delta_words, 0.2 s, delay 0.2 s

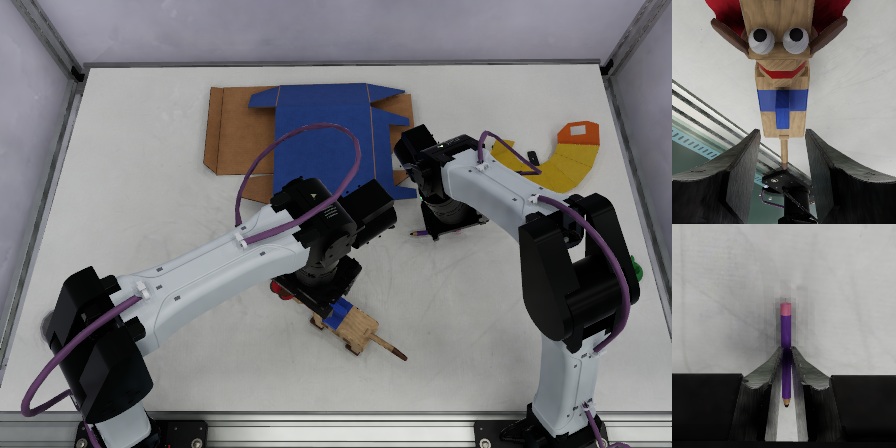R 183 843 383, 39 91 12, 15 6 -99, 7. L -15 738 221, -9 99 6, 60 1 80, 37. Camera 869, -1 91 42, 100 1 0

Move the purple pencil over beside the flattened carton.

R right 1 up 9 near 5 tipnear 2 open 23 L left 1 down 3 near 3 tipright 1 close 1
